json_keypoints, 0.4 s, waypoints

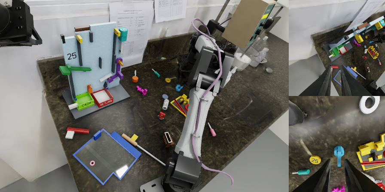R 396 -527 55, 1 0 -100, -98 17 -1, 26. L 384 57 341, 46 -43 -78, -32 -90 30, 17. Camera -34 6 597, 54 -41 -74, -41 -89 20
{"right": {"points": [394.6, -527.3, 174.7, 418.7, -531.2, 55.0, 373.1, -523.2, 54.5]}, "left": {"points": [328.6, 108.3, 434.0, 378.1, 40.3, 346.5, 390.0, 73.3, 335.3]}}

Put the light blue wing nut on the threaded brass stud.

{"right": {"points": [391.5, -526.1, 153.4, 415.8, -531.2, 33.7, 369.6, -522.6, 33.1]}, "left": {"points": [328.5, 108.3, 434.0, 378.2, 40.6, 346.4, 389.9, 73.0, 335.4]}}
